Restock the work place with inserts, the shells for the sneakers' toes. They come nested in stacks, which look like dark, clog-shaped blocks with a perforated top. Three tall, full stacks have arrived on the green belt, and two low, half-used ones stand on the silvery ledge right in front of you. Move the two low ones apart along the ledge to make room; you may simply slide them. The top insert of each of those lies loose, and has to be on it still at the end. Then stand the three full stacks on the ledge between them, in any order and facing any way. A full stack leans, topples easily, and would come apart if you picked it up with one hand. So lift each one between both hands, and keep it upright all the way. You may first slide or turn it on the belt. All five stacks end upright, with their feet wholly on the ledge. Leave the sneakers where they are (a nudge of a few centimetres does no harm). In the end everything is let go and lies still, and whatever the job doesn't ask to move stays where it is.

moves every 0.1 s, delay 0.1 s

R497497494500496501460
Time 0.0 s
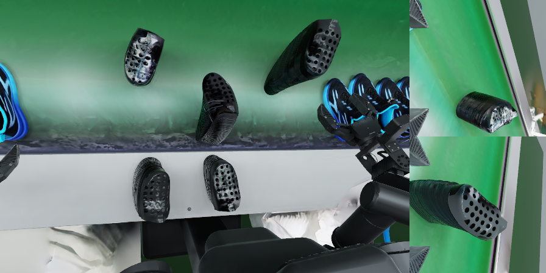C601 R628669272474558577595504529108e628654148 L413665248538557573587504451108e445630137

R494493488501491501460
R493488481500486501460
R490485475499483501467
R491482474499483500483e528479484
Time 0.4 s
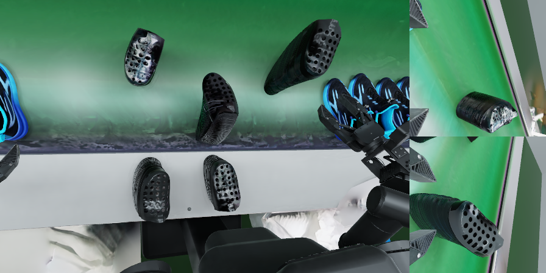C601 R623664265457556570587507548064e633650144 L413665248538557573587504451108e445630137

R488481474499483501492e528478488
R487480476498482500500
R485479478497482500500
R482478481496482499500
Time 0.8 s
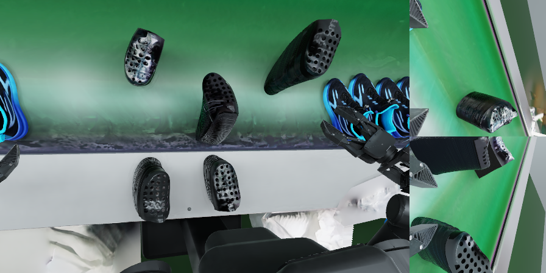C601 R616656254438557554571511569056e644643143 L413665248538557573587504451108e445630137

R479478483496482499500
R476479486496482499500
R474481488495483498500
R482487494497489498500
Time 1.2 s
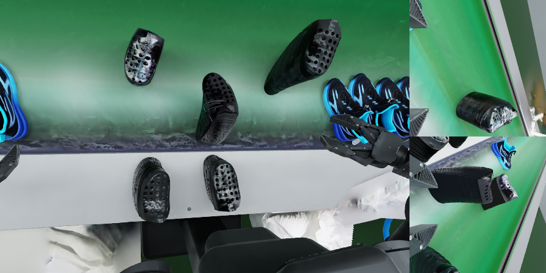C601 R606648247427561532552517584056e656638151 L413665248538557573587504451108e445630137

R480490494498490498500
R471490490496487499500
R474490492497488499500
R474493492498489499500e516487528
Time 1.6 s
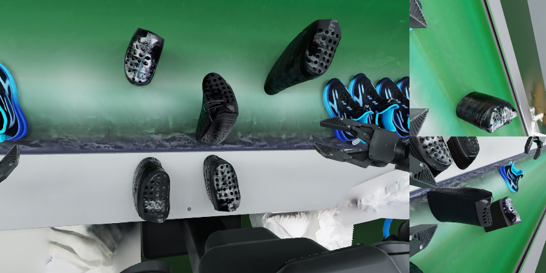C601 R597644244425563518539520590056e663635164 L413665248538557573587504451108e445630137

R469496489497489499500e515487531
R468498489497489498500
R480498494499493498500
R479500493500494498500
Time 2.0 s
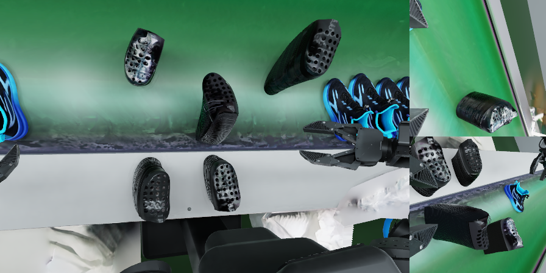C601 R586643240424565505527524593056e667632176 L413665248538557573587504451108e445630137

R471504489499493499500e501497527
R465504487499491499500e499498532
R480502493500495499500
R480504492501495499500
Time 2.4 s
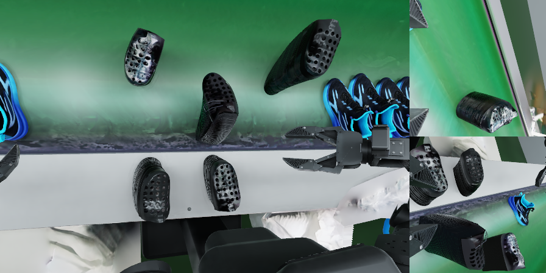C601 R575645236425566498519525595056e666632187 L413665248538557573587504451108e445630137

R472509488500495499500
R466510484500494499500
R479505491500496499500
R481507491500497499500
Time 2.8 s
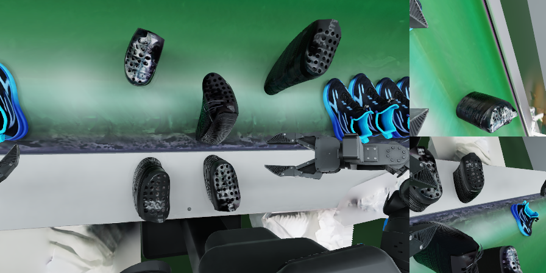C601 R564648230426567493513525596056e663634195 L413665248538557573587504451108e445630137

R476512488501497499500e495499517
R471515483500495499500e491502519
R481510489500497499500
R481510489500497499500
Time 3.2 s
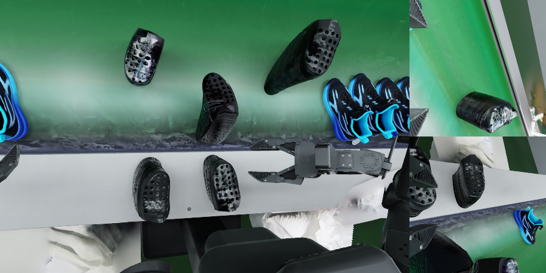C601 R555653226428569491510523597056e660634201 L413665248538557573587504451108e445630137

R477515486501497498500e491500518
R471517481501496498500e491498521
R484513487500497497500
R483513487500497498500
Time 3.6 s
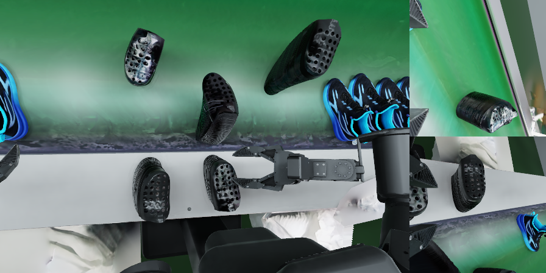C601 R547658221430571490508521597056e657635207 L413665248538557573587504451108e445630137

R478518487502497497500e486501520
R473520479501496496500e482500524
R484514486501497497500
R484515487501496497500
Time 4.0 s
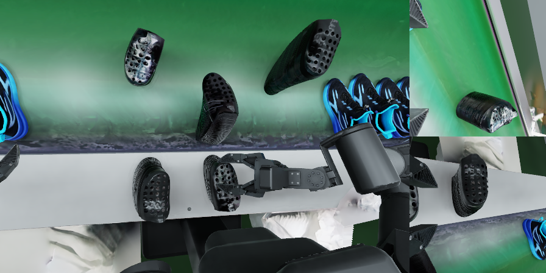C601 R539666215434574489505519598056e649636216 L413665248538557573587504451108e445630137

R480520487502496495500e478500523
R476522480501495494500e473497528
R486516488501497496500
R487517486501496495500
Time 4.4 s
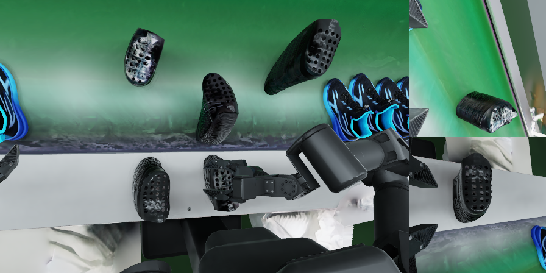C601 R531673210439578489502516599056e640637223 L413665248538557573587504451108e445630137

R485523485503496494500e474497520
R483524481502495494500e473495522
R490519488502497494500
R493516489501498495500
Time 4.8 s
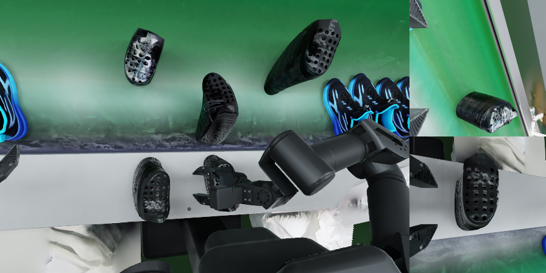C601 R526681206445583489500513599056e633637228 L413665248538557573587504451108e445630137

R495515490501498496500
R496513490501498497500e490494510
R497511492e492491511
R499509495502499497500
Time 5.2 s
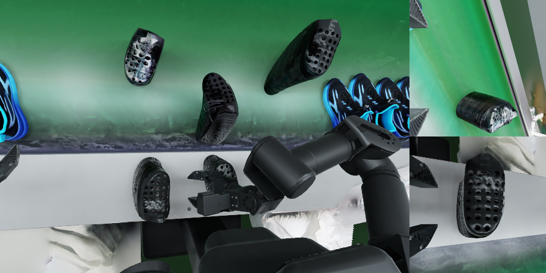C601 R524687202450586490498511599056e626636231 L413665248538557573587504451108e445630137

R499507495501499497500
R497506495
R498506497500499499500
R498506495500499498500e494496505
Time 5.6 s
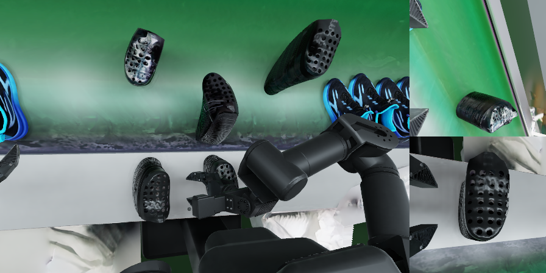C601 R523689200452587490498510599056e624635233 L413665248538557573587504451108e445630137

R498506495e493495506
R500504498
hold
hold
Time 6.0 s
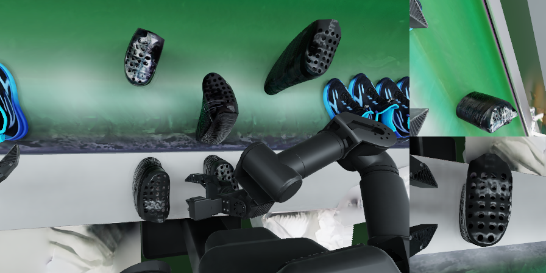C601 R523691199453588490497510599056e622635234 L413665248538557573587504451108e445630137

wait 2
R494510499
R488520498
R484526494
R481528493
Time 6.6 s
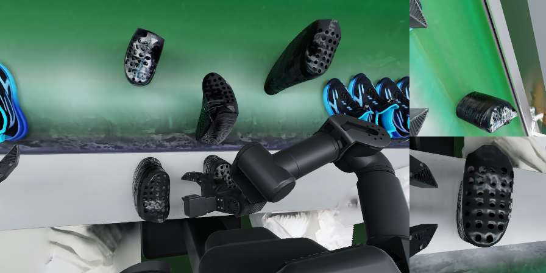C601 R518697200453588491497509600056e619638232 L413665248538557573587504451108e445630137

R481523494
R482518495
R484510497
R487505497
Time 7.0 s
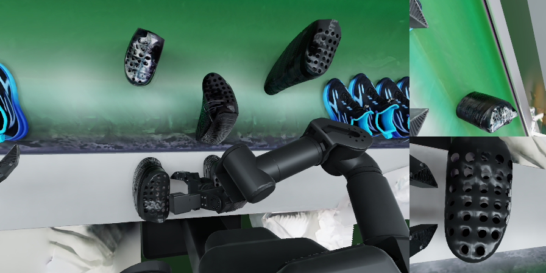C601 R511705198453588490497510600056e613641230 L413665248538557573587504451108e445630137

R487502498500500502500
R487501498500500504500
R483501497499499505500
R479500497498499507500
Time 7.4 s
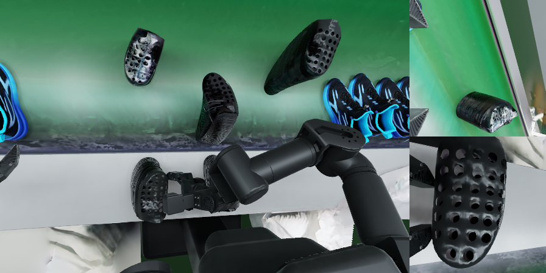C601 R505705198449586490496510599056e611642229 L413665248538557573587504451108e445630137

R472500498498499509500e497507492
R468501498498500510500e495510490
R464500496497500510500
R464501495498500510500
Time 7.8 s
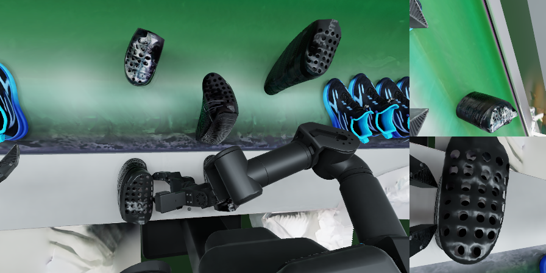C601 R494705198439578488494511599056e609644227 L413665248538557573587504451108e445630137

R473501496499500508500
R474502494498500507500
R468501495498501509500e490513484
R469501495499501509500e490515481
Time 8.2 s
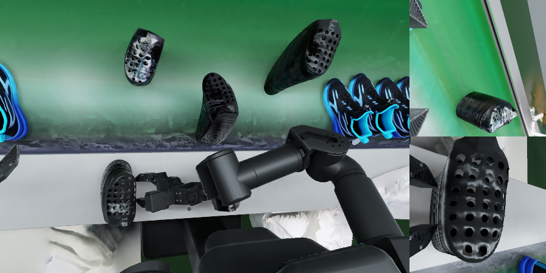C601 R480706197428568487492511599056e605647224 L413665248538557573587504451108e445630137

R475501494498501507500
R480500496498501505500
R485500497499501504500
R500496498
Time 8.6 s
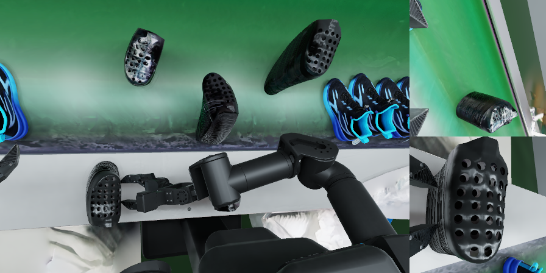C601 R471706196423562487493513599056e604650220 L413665248538557573587504451108e445630137

R513491498
R526481500e526502497
R532471503e532500498
R519479502
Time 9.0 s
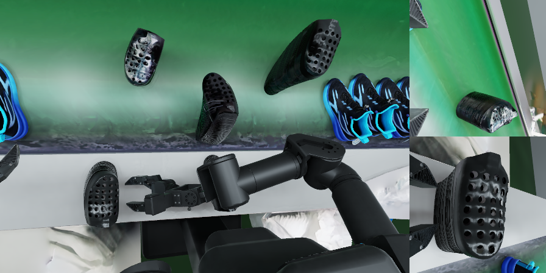C601 R479701195423562486493513599056e608650220 L413665248538557573587504451108e445630137

R505492502
hold
hold
R511494504499500500534 L512502498498503500460
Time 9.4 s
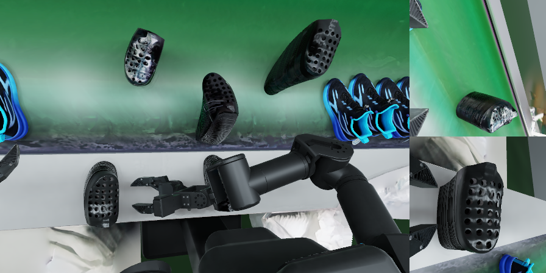C601 R482697195422561486493513599056e615649220 L413665248538557573587504451108e445630137

R522489507499499501534 L524505495495506499460
R529486512499499502526 L532507493493508499460
R531485513499500502510 L533508493493509500468
R532485514499500501500 L534508493493509500483
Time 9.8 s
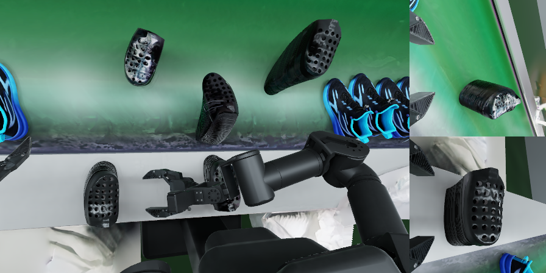C601 R492692199421560484491515598089e624646221 L424667246545562564582499443064e445628135

R520490509 L522506495496506499491
R520490511499500501500e523493496 L523505494496506499500
R526486509e530490493 L529506492494507500500
R532486514499500501500 L534507492493509500500
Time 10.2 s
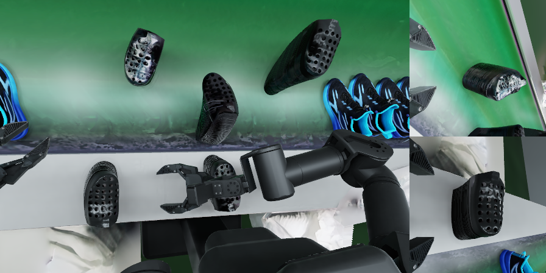C601 R502687203421559482490517598090e635641222 L435669244551566555576494436056e444626134

R520490508 L522505494496506500500
R521490511 L522506494496506499500
R526485509499500501500 L529507492494508499500
R531484514499500501500 L535508491493510499500
